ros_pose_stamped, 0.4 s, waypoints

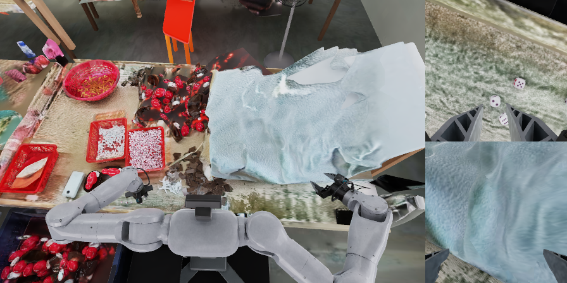R 255 -508 302, 72 38 -58, 48 -88 2, 78. L 224 365 30, -8 -2 -100, -34 94 0, 20. Camera -102 -33 1264, 49 1 -87, 3 -100 0
right_pose: {position: {x: 0.2553, y: -0.5084, z: 0.3020}, orientation: {x: -0.861, y: -0.225, z: -0.443, w: 0.107}}
right_gripper: {position: 0.0784}
left_pose: {position: {x: 0.2243, y: 0.3652, z: 0.0299}, orientation: {x: 0.173, y: -0.984, z: 0.005, w: 0.041}}
left_gripper: {position: 0.0197}

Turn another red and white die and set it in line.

left_pose: {position: {x: 0.2204, y: 0.3631, z: 0.0159}, orientation: {x: 0.172, y: -0.984, z: 0.006, w: 0.044}}
left_gripper: {position: 0.0202}
